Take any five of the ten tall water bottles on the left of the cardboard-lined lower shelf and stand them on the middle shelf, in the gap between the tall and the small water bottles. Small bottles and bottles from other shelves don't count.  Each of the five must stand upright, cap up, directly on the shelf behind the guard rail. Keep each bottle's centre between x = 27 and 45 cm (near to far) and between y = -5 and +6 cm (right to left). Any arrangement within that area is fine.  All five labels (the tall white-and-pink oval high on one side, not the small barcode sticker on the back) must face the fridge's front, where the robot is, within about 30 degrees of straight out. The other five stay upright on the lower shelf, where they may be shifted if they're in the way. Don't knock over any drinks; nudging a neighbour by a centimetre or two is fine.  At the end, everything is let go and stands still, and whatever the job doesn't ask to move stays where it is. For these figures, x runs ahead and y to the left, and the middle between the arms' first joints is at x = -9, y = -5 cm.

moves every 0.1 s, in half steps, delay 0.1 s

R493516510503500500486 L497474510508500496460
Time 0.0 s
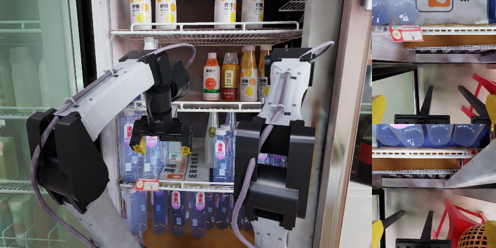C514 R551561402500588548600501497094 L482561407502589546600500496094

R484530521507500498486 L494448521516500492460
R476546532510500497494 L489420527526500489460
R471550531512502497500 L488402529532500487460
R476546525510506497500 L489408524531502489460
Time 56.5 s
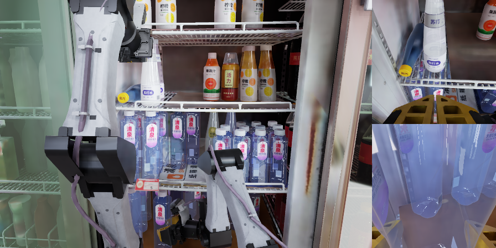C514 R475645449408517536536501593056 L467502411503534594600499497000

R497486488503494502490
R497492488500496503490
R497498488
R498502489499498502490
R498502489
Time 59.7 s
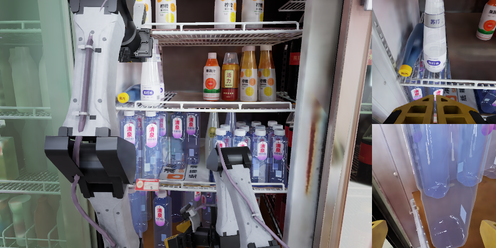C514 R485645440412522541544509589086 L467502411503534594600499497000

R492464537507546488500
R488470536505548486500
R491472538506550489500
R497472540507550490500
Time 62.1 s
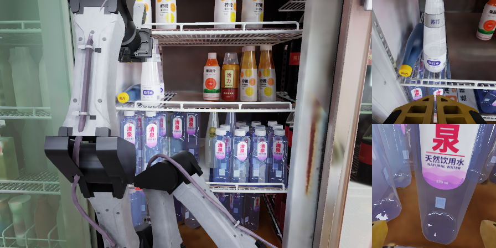C514 R473646436501524597600497499086 L467502411503534594600499497000

R510486493516534499500
R509484494514528501500
R508484496514524501500
R505486496513520500500
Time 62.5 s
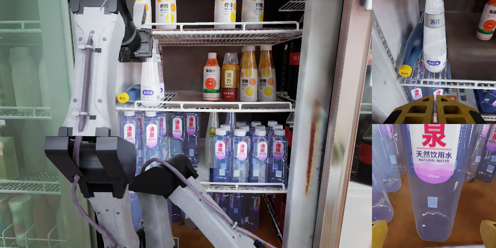C514 R474646435512520597599498488086 L467502411503534594600499497000

R502488497510514497500
R503486500508512496500
R500486500507510498500
R497488500507508498500
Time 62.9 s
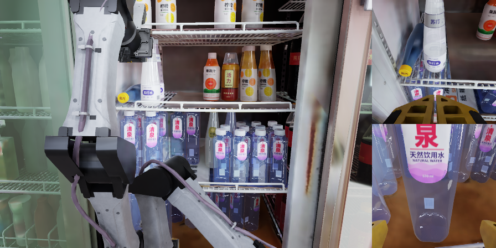C514 R475646435515518597599498485086 L467502411503534594600499497000

R497488500507508498500
R497488500505508496500
R497486500507508498500
R494486501507508498500
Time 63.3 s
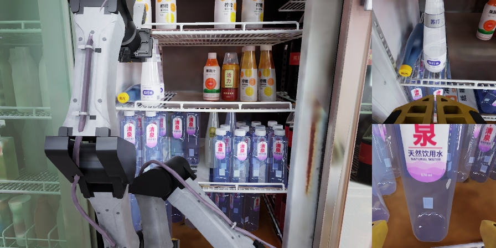C514 R475646435515519597599498485086 L467502411503534594600499497000

R494484501507508498500
R494486501507508498500
R497486500507506498500
R497486500507506498500
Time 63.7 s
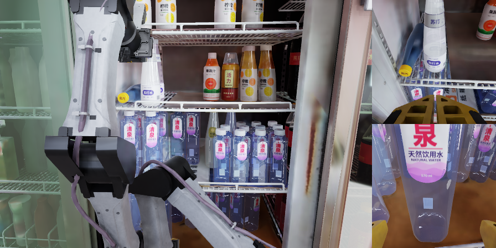C514 R475646435516518597599498484086 L467502411503534594600499497000

R497488500505506496500
R498490499504506495500
R498488499505506496500
R498488499505506496500
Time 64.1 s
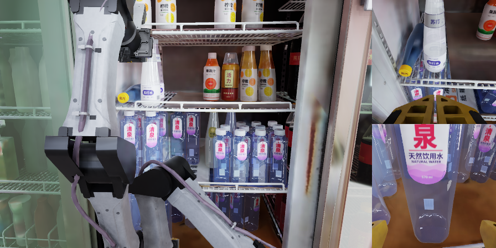C514 R475646435515518597599499484086 L467502411503534594600499497000

R498488499505506496500
R498488499505506496500
R498488499505506496500
R497488500505506496500
R497490500505506496500
R497492500502504497500
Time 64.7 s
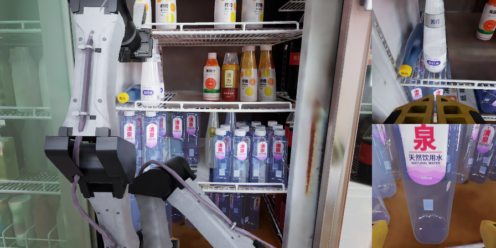C514 R475645435517517597599499483086 L467502411503534594600499497000

R497494500
R497494500
R497494500
R497494500
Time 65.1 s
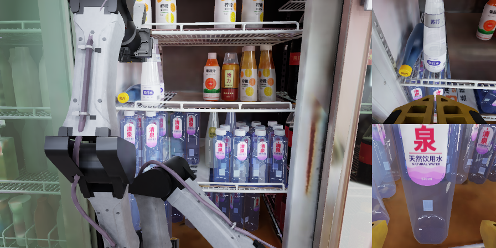C514 R475645435517517597599499483086 L467502411503534594600499497000

R497494520
R497494540
R497496538
R504500541
R504500541
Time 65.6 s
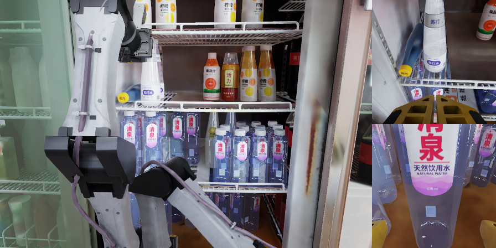C514 R474644439518516597598499482086 L467502411503534594600499497000

R505500544
R504500541
R503500532
R501500528
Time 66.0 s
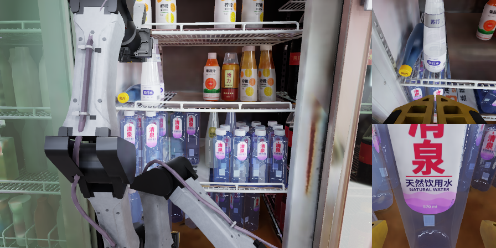C514 R475644444518516597598499482086 L467502411503534594600499497000

R501500528
R501500531
R503500530
R502498524
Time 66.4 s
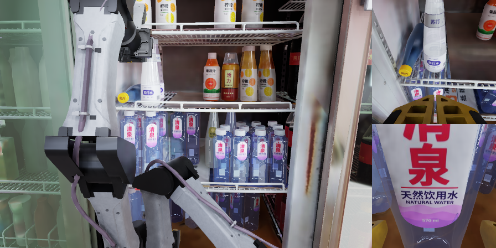C514 R476645446518516597598498482086 L467502411503534594600499497000

R500498517
R499498514
R499498514
R499498514
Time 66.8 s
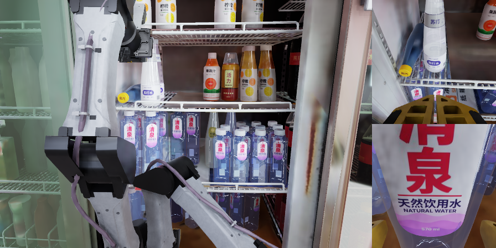C514 R475645447518516597598498482086 L467502411503534594600499497000

R500498513
R500498513
R500498513
R500498513
R500498513
R500498513
R500498513
R503500510
R501500506
hold
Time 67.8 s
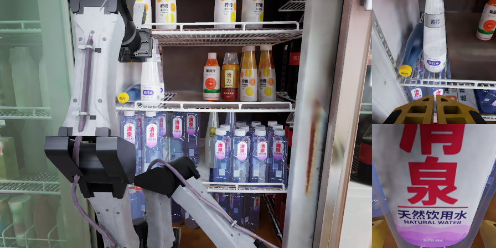C514 R476645448518516597598498482086 L467502411503534594600499497000

hold
hold
R499500502500500500460
R500500503500500500460
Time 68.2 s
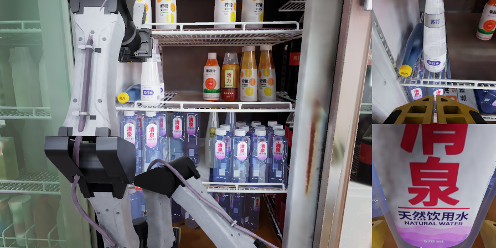C514 R475644448518516597598498482064 L467502411503534594600499497000

R499480504505502504467
R494460508508502506477
R496448509512506511478
R500436510515510516478
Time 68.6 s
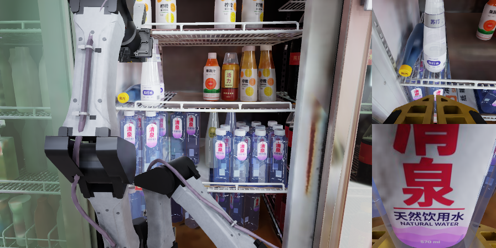C514 R476644449518516597598497482052 L467502411503534594600499497000

R508436509518518526478
R517438508522524534490
R526436505527530541490
R533438503529534545490
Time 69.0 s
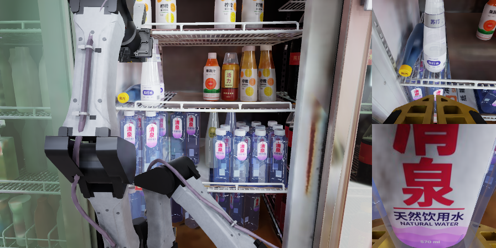C514 R476643449520514597598504479052 L467502411503534594600499497000

R540444497531538546490
R544452491529538547490
R549456482531540549490
R552460474532538547490
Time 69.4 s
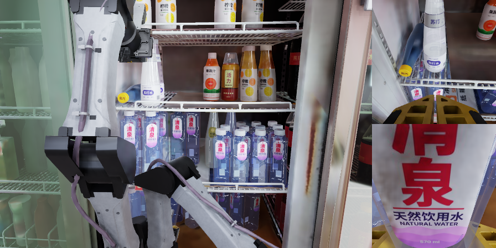C514 R480640448530510595592523469052 L467502411503534594600499497000

R556458462532536544490
R557464451527534538490
R559458439523528530490
R551440433524524531490
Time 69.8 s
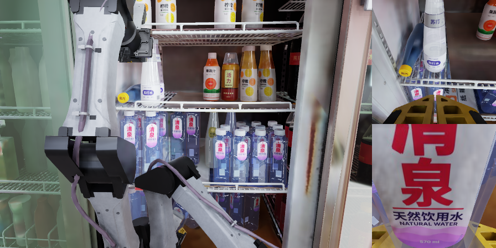C514 R489639444541506591582541461052 L467502411503534594600499497000

R540412430524516528490
R535388434524512528490
R530366437520506523490
R530362437515500516490
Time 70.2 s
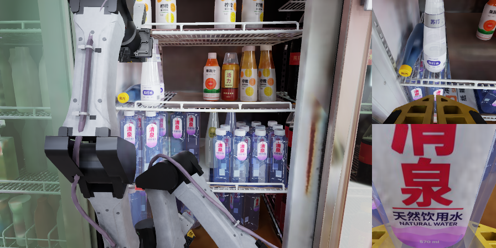C514 R495628434542503591578550463052 L467502411503534594600499497000

R523358440512494511490
R519358442508490509490
R512358444509486504490
R508358446508484503490
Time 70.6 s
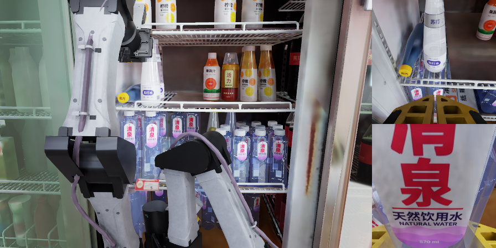C514 R497607426535500594578556471052 L467502411503534594600499497000

R502362451507482498490
R499364454508480493490
R497368465509480492490
R495372474508482489490
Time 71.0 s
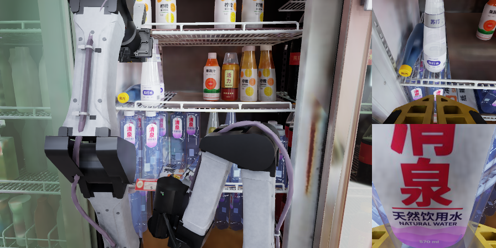C514 R497585419527496596579558480052 L467502411503534594600499497000

R492380491511484488490
R484382505518482493490
R477390528523484492490
R477396543527484491490
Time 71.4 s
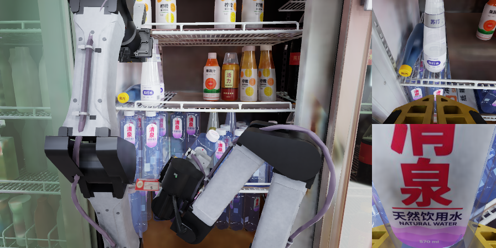C514 R498571420525491596583553483052 L467502411503534594600499497000

R482408564530486490490
R479420574531486489490
R477444580528484489490
R474456581527484488490
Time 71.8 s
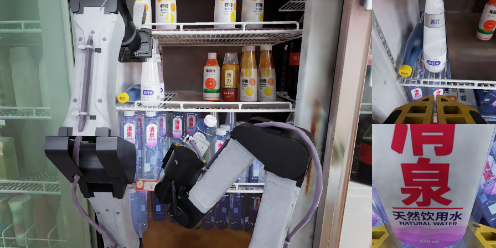C514 R500568432527483595587547484052 L467502411503534594600499497000

R475456554524482495490
R477464550522482494490
R482470557520484493490
R485470549519486494490
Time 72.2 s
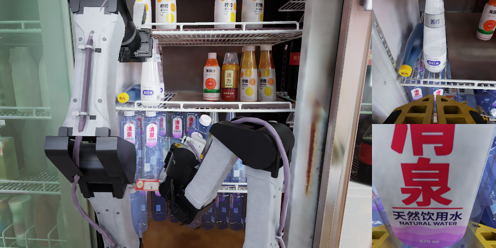C514 R500571442524479595591540486052 L467502411503534594600499497000

R484462548517488490490
R484446548520490487490
R485438549519494482490
R487438540517494478490
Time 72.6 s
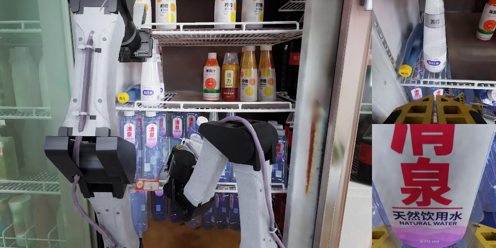C514 R501575451523478595594530484052 L467502411503534594600499497000

R485436529512496477490
R486432525510496477490
R491432528503496480490
R496432532501496486490
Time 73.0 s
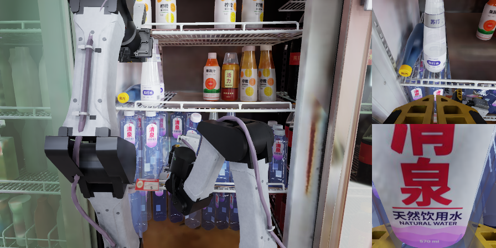C514 R500575457521479596597512481052 L467502411503534594600499497000

R507428530501496496490
R515428529500496503490
R519430527501496508490
R522432521505496514490
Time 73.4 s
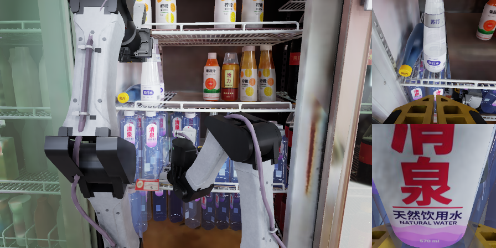C514 R501575463519489598598500480052 L467502411503534594600499497000

R519432514505498516490
R516434512504498518490
R516434509504500518490
R513434510504500518490
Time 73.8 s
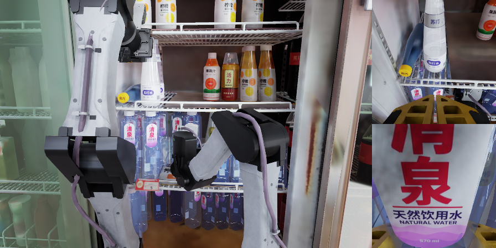C514 R503576466519498598598499481052 L467502411503534594600499497000

R513434510504502518490
R512434511502502517490
R512436511502502517490
R510436513501502518490
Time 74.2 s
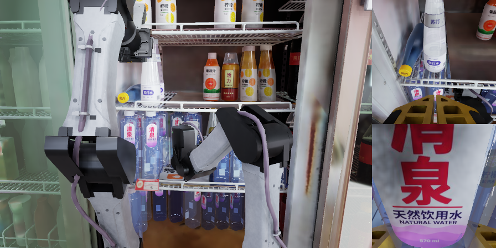C514 R503576469519507598598497481052 L467502411503534594600499497000

R510446510501502516490
R508454509499502514490
R505464504502500511490
R503474500503500510490
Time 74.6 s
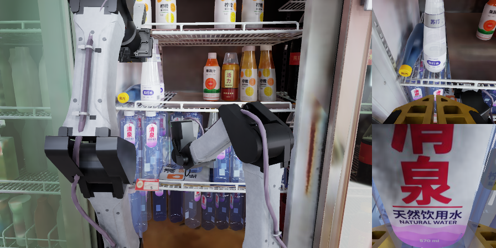C514 R503576471520515597598497480052 L467502411503534594600499497000

R502482497504500508490
R501486498502498507490
R500488497
R501492496502500504490
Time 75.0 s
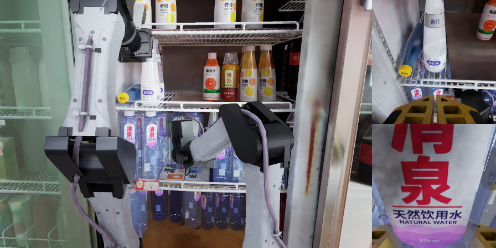C514 R504576471520515597598498480052 L467502411503534594600499497000

R504498495500500503490
R504504495499500502490
R505510494497500500490
R505510494
R505510494
R505510494
R505510494
R504510495
R504510495
R502510494
R502510494
R504510495
R502510494
R502510494
R502510494
R502510494
R502510494
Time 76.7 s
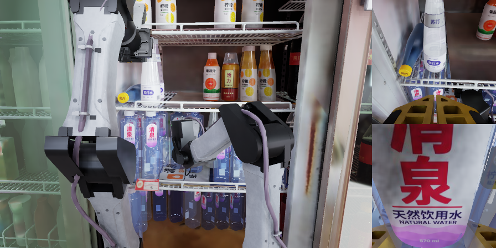C514 R504576471520515597598499479052 L467502411503534594600499497000

R501510496
R501508496
R500508497
R500508497
